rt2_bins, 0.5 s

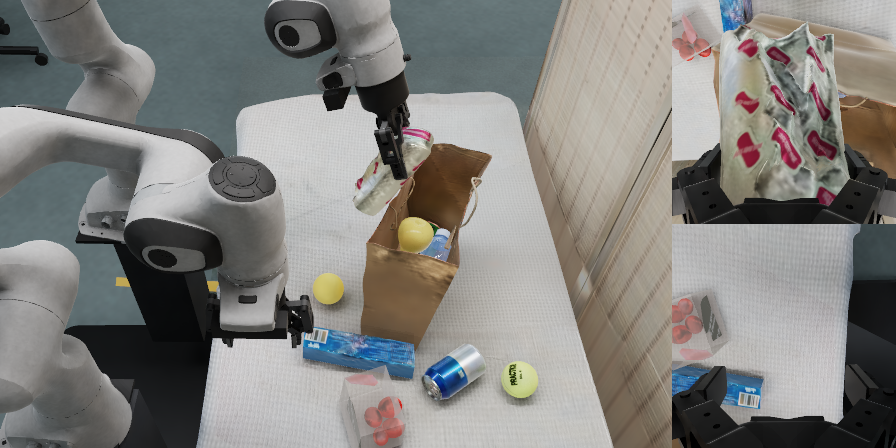R 329 -247 289, -2 -1 -100, -100 -1 2, 85. L 539 33 388, 31 -19 -93, 18 97 -14, 76. Camera 444 -735 1108, -1 66 -75, 100 2 0

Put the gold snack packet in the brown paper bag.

0 128 128 128 128 128 128 0 170 113 138 146 107 101 28
